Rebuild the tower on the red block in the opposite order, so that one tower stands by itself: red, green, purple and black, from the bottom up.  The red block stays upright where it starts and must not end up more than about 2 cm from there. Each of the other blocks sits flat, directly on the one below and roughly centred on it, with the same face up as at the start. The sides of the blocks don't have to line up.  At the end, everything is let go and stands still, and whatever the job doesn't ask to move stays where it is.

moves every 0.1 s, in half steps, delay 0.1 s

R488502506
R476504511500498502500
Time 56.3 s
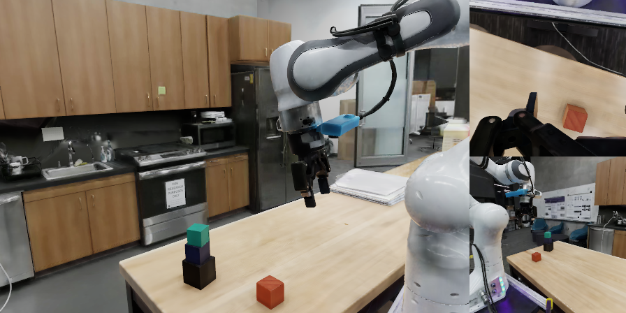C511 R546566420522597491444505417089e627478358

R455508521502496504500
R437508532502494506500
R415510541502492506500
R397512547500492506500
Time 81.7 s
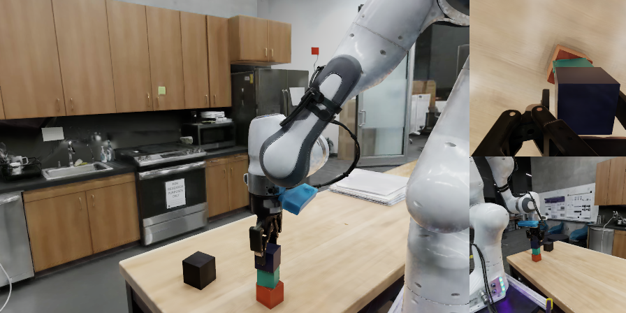C511 R517604431500600499451499413070e594464383

R502500500500500500514
R502500500500500500506
hold
hold
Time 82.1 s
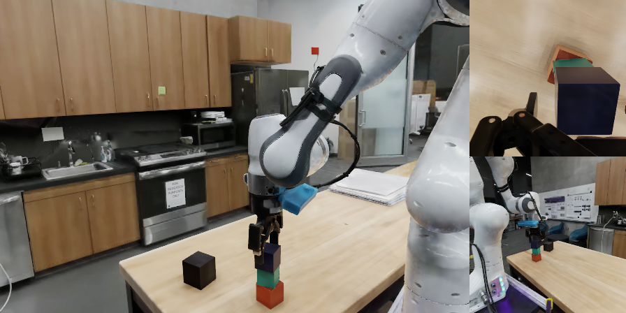C511 R517604431500600499451499413089e595464383

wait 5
R502486500
R502472500
R500446500
R502424500
R478414511500502498500
R455412523500504500500
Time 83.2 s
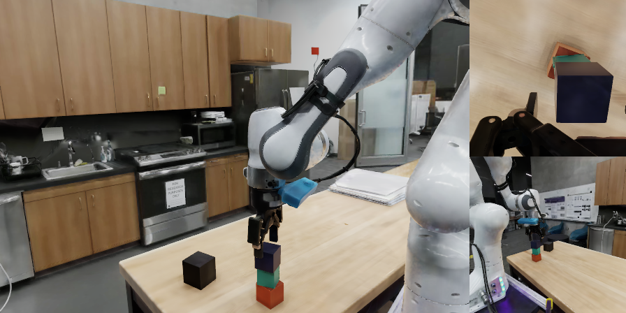C511 R517599431499600500451500413089e597465381

R419452540498508498500
R390494555498510496500
R368534564496512494500
R352562572496512492500
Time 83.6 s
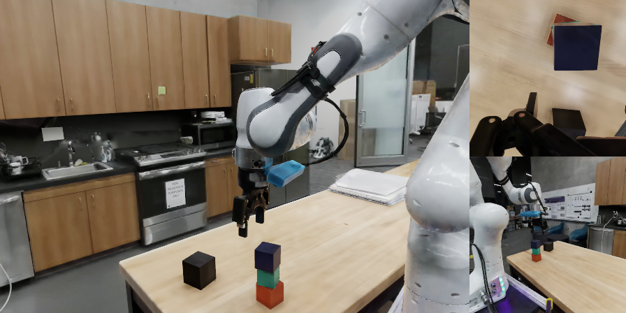C511 R506590436496600501449499414089e595465382

R348574577498512492500
R354576578498512492500
R370572570500510494500
R386566563502510494500
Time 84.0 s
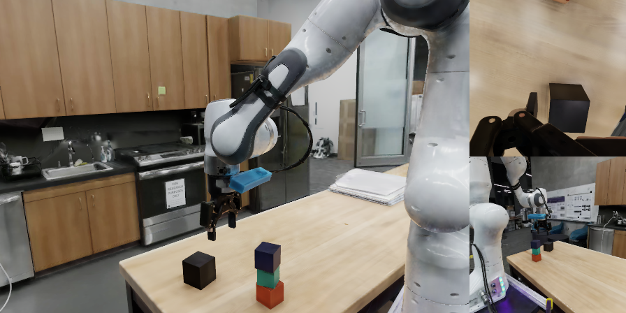C511 R487597445498600499445498416089e576467396

R410558553502508496500
R427554542502508496500
R449542532504506496500
R465532525504504498500
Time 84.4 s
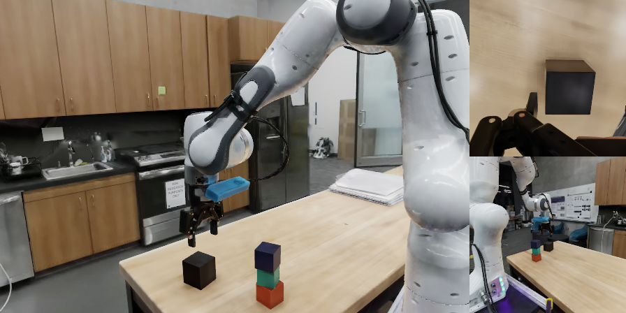C511 R475604451499600498442497418089e563472406

R477522519
R484514514
R490510512506502498500
R492510510506502498500
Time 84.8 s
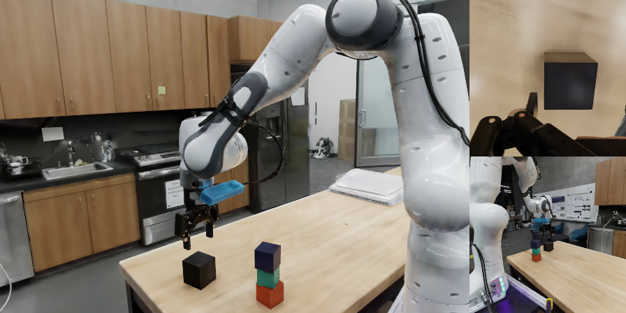C511 R473606452499600498442497419089e560474409

R492510510506502496500
R494510506
R494508504
R496506500
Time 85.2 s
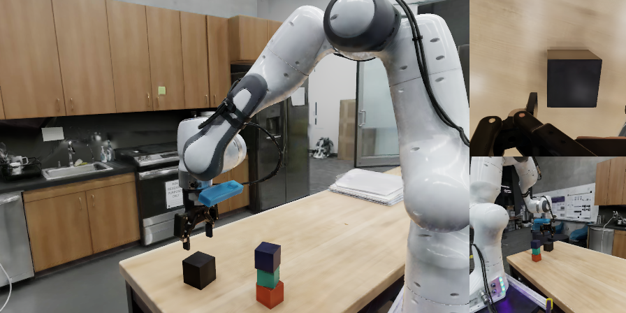C511 R472607453500600500441500419089e559475409

hold
hold
hold
R504498502
